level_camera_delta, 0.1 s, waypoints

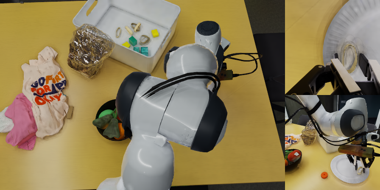R 285 989 514, 24 97 -1, -97 24 3, 40. Camera 1014, 0 92 40, 100 0 0

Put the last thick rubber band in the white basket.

R500500500500499500460
